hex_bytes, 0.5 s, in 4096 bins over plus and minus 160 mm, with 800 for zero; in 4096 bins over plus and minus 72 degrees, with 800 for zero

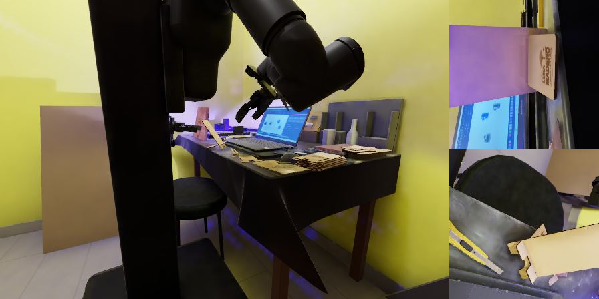R 87 41 810, -47 70 54, 70 -9 71, 108. L -128 94 1047, 99 12 -9, 9 0 100, 108. Camera 198, 0 20 98, 100 0 0

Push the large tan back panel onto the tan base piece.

80080080080080080000E7DD8027E27F380A7FE000
